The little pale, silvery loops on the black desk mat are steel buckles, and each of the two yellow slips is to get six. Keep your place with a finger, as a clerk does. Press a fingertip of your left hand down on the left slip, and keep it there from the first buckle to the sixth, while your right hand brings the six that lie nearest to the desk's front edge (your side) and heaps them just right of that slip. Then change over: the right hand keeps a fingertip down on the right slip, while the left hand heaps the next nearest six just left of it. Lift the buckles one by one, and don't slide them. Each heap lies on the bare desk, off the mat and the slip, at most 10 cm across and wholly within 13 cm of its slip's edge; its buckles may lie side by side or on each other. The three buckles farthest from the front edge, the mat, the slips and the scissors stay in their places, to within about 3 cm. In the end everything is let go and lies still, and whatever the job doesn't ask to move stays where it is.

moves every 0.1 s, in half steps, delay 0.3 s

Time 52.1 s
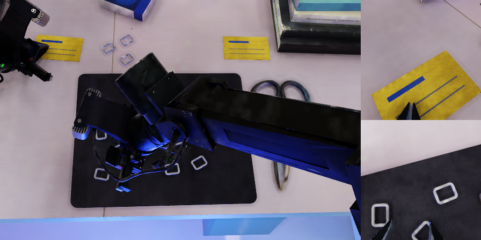C562 R481671318446584509519502598031 L446677375546563563580501440000

R493490482502498506500 L494518490492496502500
R493488488504500506500 L494518490492496502500
R492488490504500504500 L496518490494498502500
R494488496 L494518490494498504500
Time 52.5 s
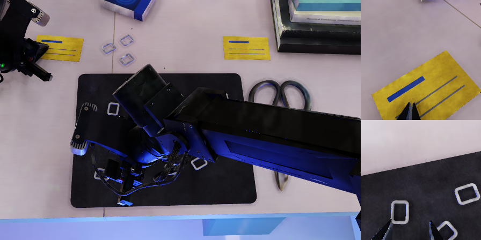C562 R480672314446584506514502599031 L446677375546563562580501440000

R496492498 L494518490492498504500
R498496496 L496518490492496502500
R496494498 L496518490492496502500
R494490502502502506500 L494518490492498502500
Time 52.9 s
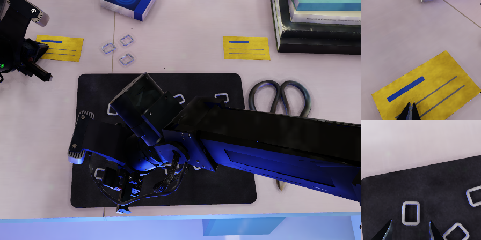C562 R480672312446584507514501599031 L446677375546563563580501440000

R496488506502502506500 L494518490492498504500
R496488504 L496518490492498504500
R496488504 L494518490492496502500
R496488504 L494518490492496502500
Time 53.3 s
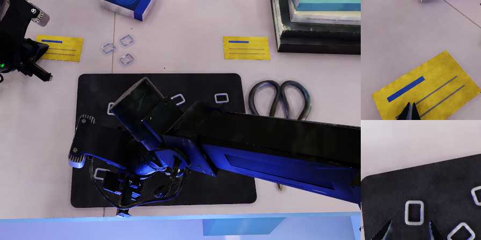C562 R480673311445583507514501599031 L446677375546563562580501440000

R496488504 L496518490494498502500
R496488504 L496518490494498504500
R498490504 L494518490492498504500
R500496502 L494518490492496502500
L496518490492496502500
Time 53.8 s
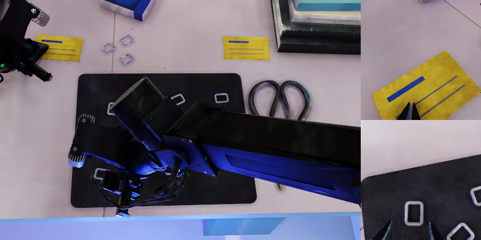C562 R479672311444583508515501599031 L446677375546563563580501440000

L496518490492498502500
L494518490492498504500
L496518490492498504500
L496518490492496502500
L494518490492496502500
L494518490494496502500
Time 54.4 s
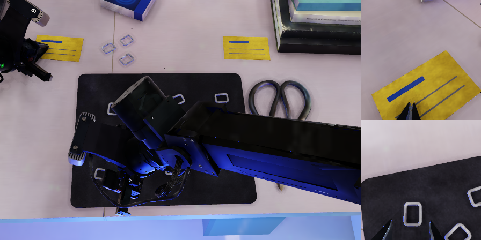C562 R479672312444582508515501599031 L446677375546563562580501440000

L494518490494498504500
L494518490492498504500
L496518490492496502500
R496504500 L496518490492496502500
R492508502 L494518490492498504500
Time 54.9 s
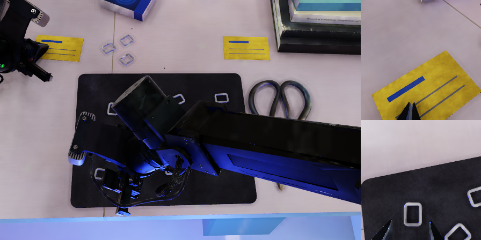C562 R479671312444582508515501599031 L446677375546563563580501440000

R494508502 L494518490492498504500
R494512500 L494518490492496502500
R492516500 L496518490492496502500
R494514500 L496518490492498502500
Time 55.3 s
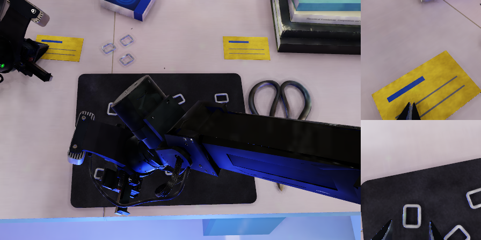C562 R479672312443582508515501599031 L446677375546563563580501440000

R496514500 L494518490492498504500
R496516500 L496518490492498504500
R498516500 L496518490492496502500
R500514498 L494518490492496502500
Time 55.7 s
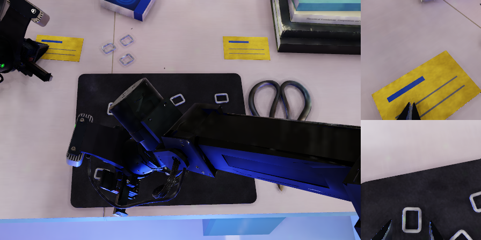C562 R478673312443582508515501599031 L446677375546563563580501440000

R500514498 L494518490492496502500
R500514500 L494518490492498504500
R500516498 L496518490492498504500
R502516498 L496518490492498502500
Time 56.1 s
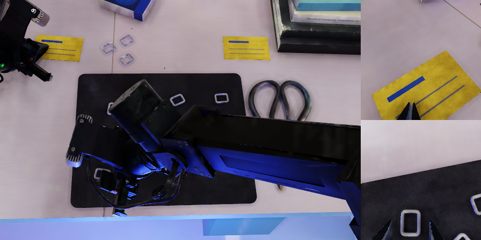C562 R478675312443582508515501599031 L446677375546563563580501440000

R502516498 L494518490492496502500
R502516498 L496518490492496502500
R504518498 L496518490494498502500
R500500500500500500500 L494518490494498504500
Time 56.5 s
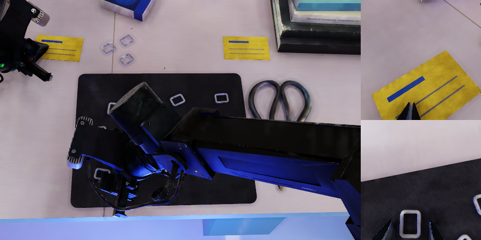C562 R478676312443581508515500599031 L446677375546563562580501440000

L494518490492498504500
L496518490492496502500
L496518490492496502500
R502504498500500500468 L494518490492498504500
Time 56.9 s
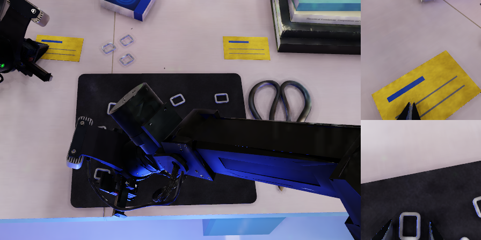C562 R477676312442581508514500599031 L446677375546563563580501440000

R502504500500500500468 L494518490492498504500
R502502502500500498482 L494518490492496502500
R502502502500500498482 L496518490492496502500
R502504502500502498482 L496518490492498502500
L494518490494498504500
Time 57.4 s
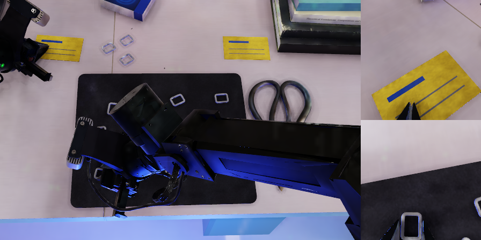C562 R477676312441581508514501599019 L446677375546563562580501440000

L496518490492498504500
L496518490492496502500
L494518490492496502500
L494518490494496502500
L494518490494498504500
L494518490492498504500
L494518490492496502500
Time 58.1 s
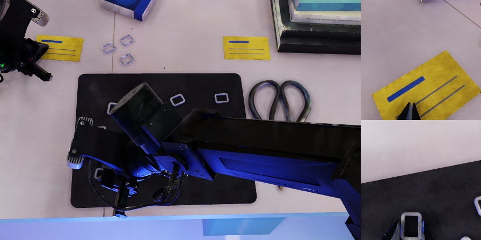C562 R477676312442581508515501599019 L446677375546563563580501440000

R500490500 L496518490492496502500
R500478500 L496518490492498504500
R499466520498510500490 L494518490492498504500
R496452542500520502490 L494518490492496502500
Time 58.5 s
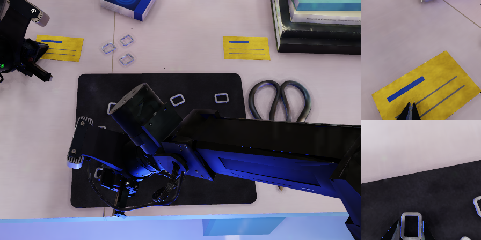C562 R478676312442581509515500599018 L446677375546563563580501440000

R497460562500524502490 L496518490492496502500
R501476570498522500490 L496518490492498504500
R501490570496520500490 L494518490492498504500
R503498568496518500490 L494518490492496502500
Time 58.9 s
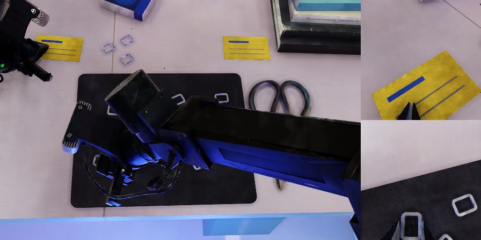C562 R476669321444581516526499596018 L446677375546563563580501440000

R501494570498518500490 L494518490492496502500
R499494570498518500490 L494518490492498502500
R499496570498518500490 L496518490492498504500
R499498570498518500490 L496518490492496504500
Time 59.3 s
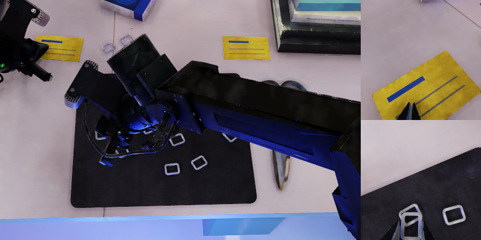C562 R477668336447582523539499592018 L446677375546563563580501440000

R499498568498518500490 L494518490492496502500
R499500570498520500490 L492518490492496502500
R501502572496520500490 L494518490494498504500
R501504570496518500490 L496518490494498504500
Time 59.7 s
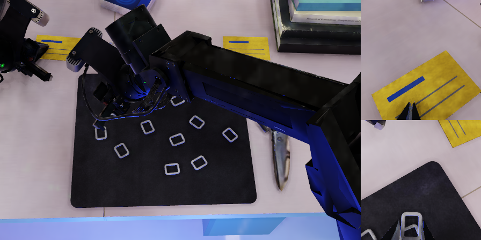C562 R476668351451582530551499586018 L446677375546563562580501440000

R503508564498518500490 L496518490492496502500
R501508556498516500490 L494518490492496502500
R500508548498514500490 L494518490492496502500
R500504540498512500490 L494518490492498504500
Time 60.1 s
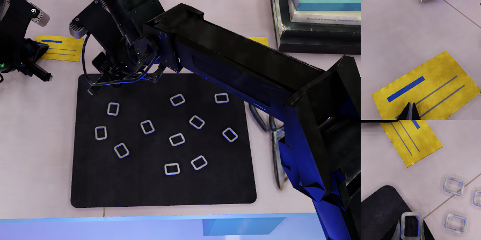C562 R476670365456582535561499579018 L446677375546563563580501440000

R501502526498508502490 L496518490492498504500
R499506516498508502490 L496518490492498502500
R499510514498508502490 L494518490492496502500
R497510512500508500490 L496518490492496502500
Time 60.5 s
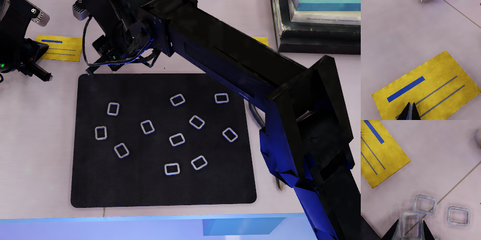C562 R476672372459583538567499574018 L446677375546563562580501440000

R500508510500508500490 L496518490492498504500
R498506510500508502490 L494518490494498504500
R498506510500506502490 L494518490492496502500
R496504510500506502490 L494518490492496502500
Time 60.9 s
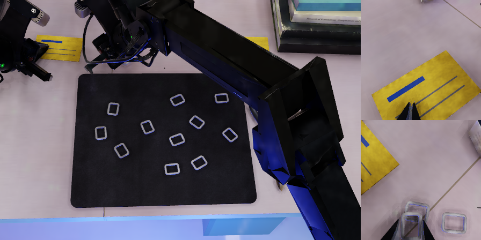C562 R476675374461583540571499570018 L446677375546563562580501440000

R498504506500504502514 L496518490492498502500
R500506500498502500508 L496518490492498504500
R500504500498500500505 L494518490492498504500
L494518490492496502500
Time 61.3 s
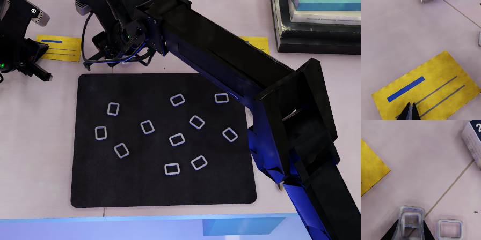C562 R476675376462582542573499568020 L446677375546563563580501440000

L496518490492496502500
L496518490494498502500
L494518490494498504500
L494518490492498504500
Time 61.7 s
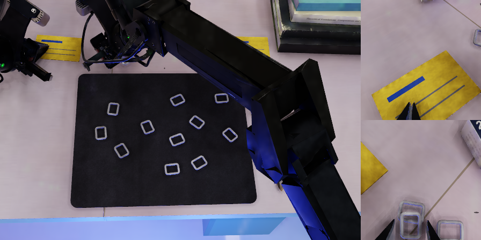C562 R476676376462583541573499568026 L446677375546563562580501440000

L496518490492496502500
L496518490492496502500
L494518490492498502500
L494518490492498504500
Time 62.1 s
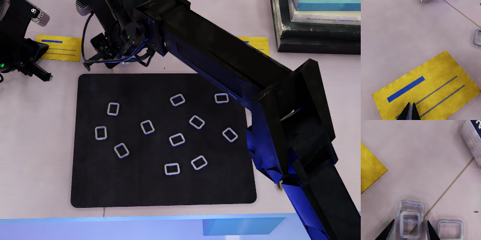C562 R476676376462583541573500568026 L446677375546563563580501440000

L494518490492496504500
L494518490492496502500
L494518490492496502500
L496518490492498504500
L496518490494498504500
L494518490492496502500
L494518490492496502500
R500490500 L494518490492498502500
R500480500 L496518490492498504500
R511470477500512500514 L496518490492496504500
R524464451500522500514 L494518490492496502500
R514464467504518500508 L492518490492496502500
R512468469508516504500 L494518490494498504500
R528484451504518502500 L496518490494498504500
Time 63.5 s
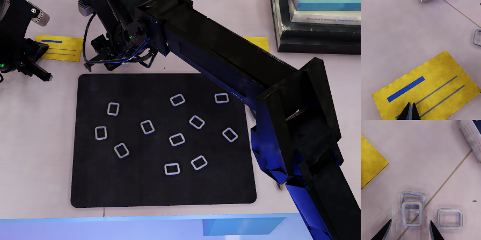C562 R479673370467584542578500563038 L446677375546563562580501440000

R533486438502522500500 L496518490492496502500
R516480463506516502500 L494518490492496502500
R518482463506516504500 L494518490492496502500
R530490449504518502500 L494518490492498504500
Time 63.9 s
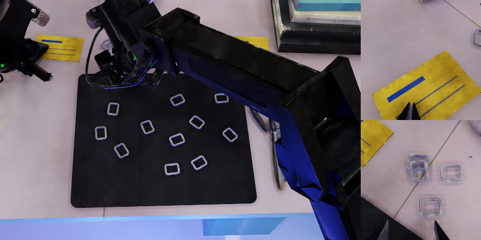C562 R484671360471584546584499555039 L446677375546563563580501440000

R533490438504520500500 L494518490492498504500
R518486461504514502500 L497518488492498502500
R520490461504516502500 L496518490492496502500
R530494449504520502500 L496518490492496502500
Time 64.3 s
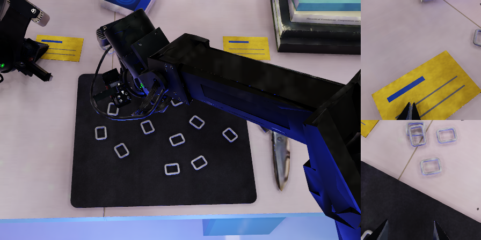C562 R488670351476584549588498548039 L446677375546563562580501440000

R535494436504522500500 L494518490492498502500
R520492459504516502500 L494518490492498504500
R524494461504516502500 L496518490492498504500
R532498450504520500500 L494518490492496502500
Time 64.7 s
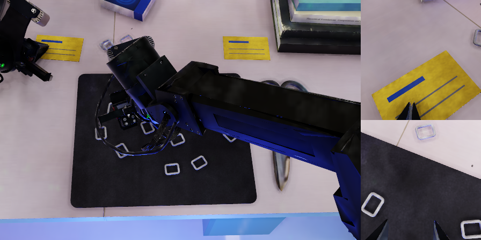C562 R493669340480584551592498539039 L446677375546563562580501440000

R537498436504522500500 L494518490494496502500
R524496459504516500500 L496518490494498502500
R526500465504518500500 L496518490492498504500
R530502459502520498500 L496518490492498504500
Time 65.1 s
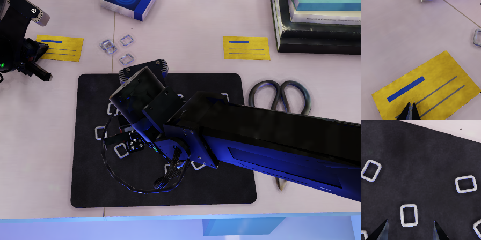C562 R498669330485583554595498530039 L446677375546563563580501440000

R528502455502520498500 L494518490492496502500
R524500469502516498500 L494518490492496502500
R523502477502510498500 L494518490492496502500
R521502479504506498500 L496518490492498504500
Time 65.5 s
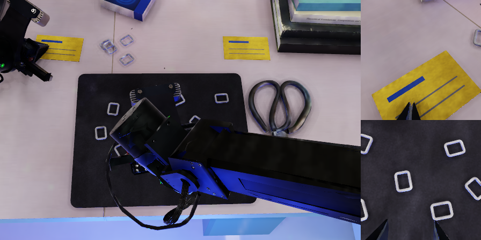C562 R502669321491583555598498520039 L446677375546563563580501440000

R519502481 L496518490492498504500
R515500487 L494518490492496502500
R512500491 L494518490492496502500
R510498492 L494518490492498502500
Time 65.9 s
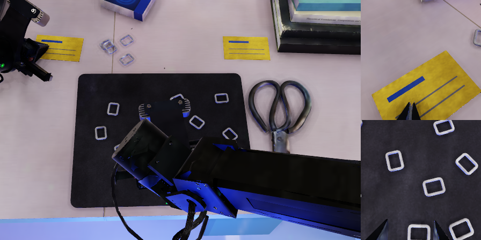C562 R504670317492583556598497517039 L446677375546563563580501440000

R508502492 L496518490492498504500
R510504492 L496518490492496504500
R510506492 L494518490492496502500
R508502498 L492518490492496502500
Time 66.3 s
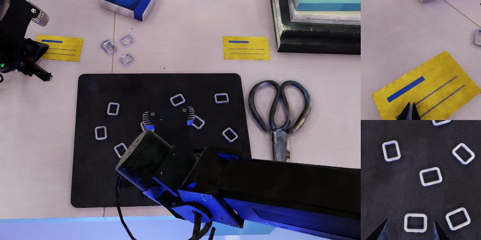C562 R505670315492583556598498517039 L446677375546563562580501440000

R506498502 L494518490494498504500
R506496502 L496518490494498504500
R506498502 L496518490492496502500
R506498502 L494518490492496502500
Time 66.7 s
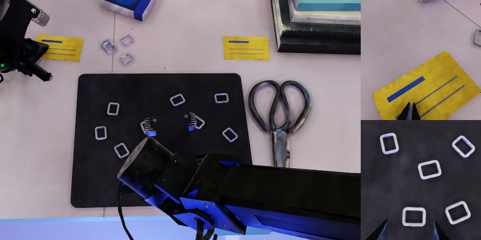C562 R506672314492583556599498517039 L446677375546563562580501440000

R506498502 L494518490492496502500
R508498502 L494518490492498504500
R508498502 L494518490492498504500
R506498502 L496518490492496502500
R506498502 L496518490492496502500
R506498502 L494518490494498502500
R506498502 L494518490494498504500
R506498502 L496518490492498504500
R506498502 L496518490492496502500
R504498502 L494518490492496502500
L494518490492496504500
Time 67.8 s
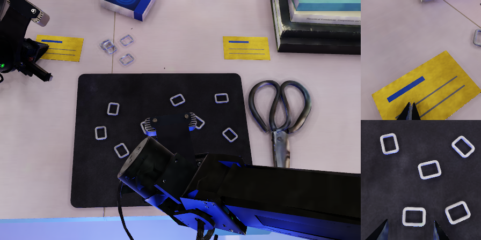C562 R506671314493582556599497517039 L446677375546563563580501440000

L494518490492498504500
L494518490492496504500
L494518490492496502500
L494518490492496502500
